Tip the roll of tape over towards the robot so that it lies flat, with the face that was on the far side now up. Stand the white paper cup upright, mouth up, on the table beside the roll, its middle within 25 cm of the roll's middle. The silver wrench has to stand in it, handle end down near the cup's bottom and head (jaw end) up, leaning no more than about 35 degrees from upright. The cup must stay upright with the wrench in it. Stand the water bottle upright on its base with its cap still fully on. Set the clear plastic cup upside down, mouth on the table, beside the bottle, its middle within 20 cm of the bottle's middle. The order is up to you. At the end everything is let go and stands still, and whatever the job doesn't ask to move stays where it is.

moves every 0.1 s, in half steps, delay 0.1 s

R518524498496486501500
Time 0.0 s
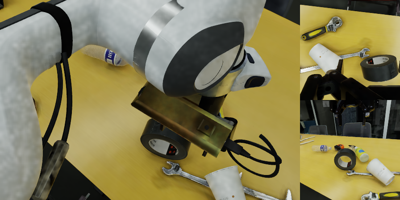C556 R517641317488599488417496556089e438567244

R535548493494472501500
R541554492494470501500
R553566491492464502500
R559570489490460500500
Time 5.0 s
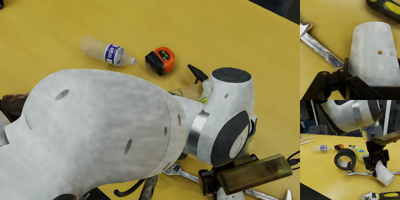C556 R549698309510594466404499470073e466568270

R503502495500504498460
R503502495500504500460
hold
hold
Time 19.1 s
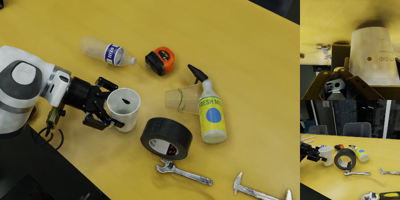C556 R487692363585550484517501598071e384602280

R504516509502502493490
R506512509504502493490
R506508509504502493490
R504506509503500495490
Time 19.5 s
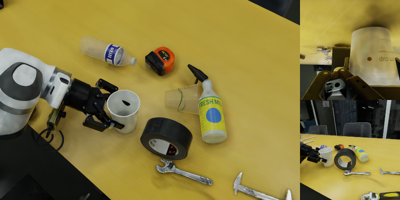C556 R487693363586549484518501598071e384603281

R504506509
R504506509
R504506509
R504506507
R502506508
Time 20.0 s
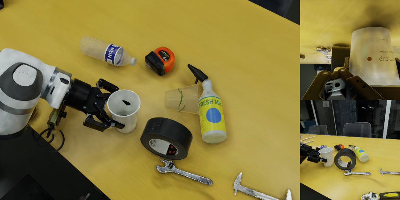C556 R487693364586548484518500598071e383604282

R501506506
R501506504
R499506502
R499506502
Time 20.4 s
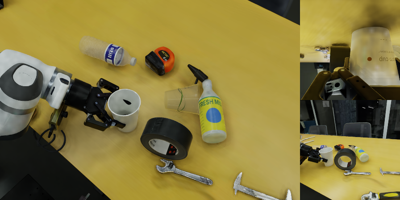C556 R488693364587546484518500598071e382605282

R498506500
R498506500
R498506500
R498506500
R498506500
R498506500
R498506500
R498506500500500502518
R498506500500500502518
R498506500500500502518
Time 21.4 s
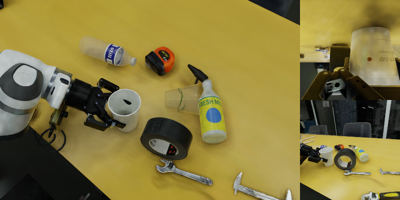C556 R488694364587547484518499598082e382606283

R500498500500500500512
R502490500
R500488500
R500488500
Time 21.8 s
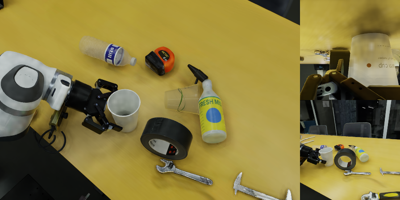C556 R488695365587548484518499598089e382606283

R502488500
R501490498
R499492496
R499494496
R497496497
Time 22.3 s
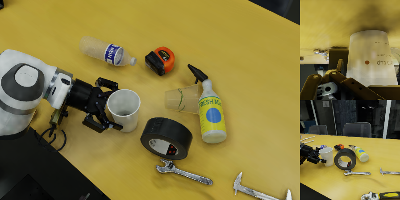C556 R488694365587548484518499598089e382605281

R460466504
R422436511
R433398519499500504500
R458374521499500511500
R507364519498502517460
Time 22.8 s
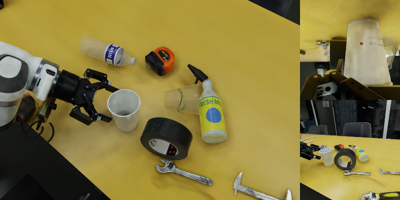C556 R479678369587547486518497598088e383602276

R544366518499504521460
R564372517498504525460
R568376516498504525460
R569380514499504529465
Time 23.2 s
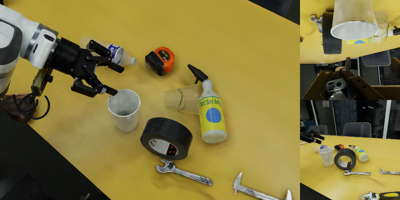C556 R487659371583554486520496598059e388595273

R573382511499504531474
R586394499501504539483
R598404488503506547492
R597438476504506550500
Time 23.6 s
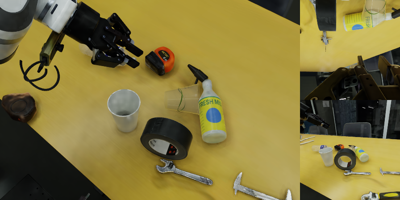C556 R502637369573567485524497597032e399584274

R589468470507506552500
R569492473506504548500
R558510469508504548500
R553518464510504547500
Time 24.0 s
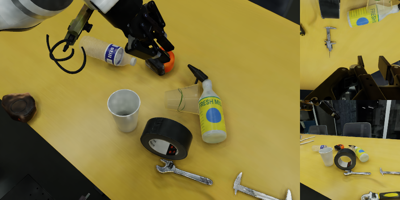C556 R516634363556581485528498596032e412576273

R545520464509502543500
R542532461510502541500
R537542458510502541500
R534552453510502541500
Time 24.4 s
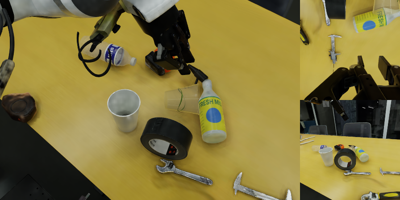C556 R525637356540591488531499595032e421571272

R527566450510502539500
R520576450511502536500
R515584451510502533500
R506568466510500524500
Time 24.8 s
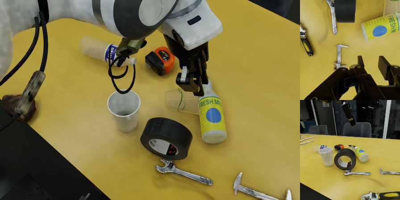C556 R530645347525596490534501594032e427569271

R503570470511498518500
R501574471510498516500
R500584467510500516500
R500570473509500512500
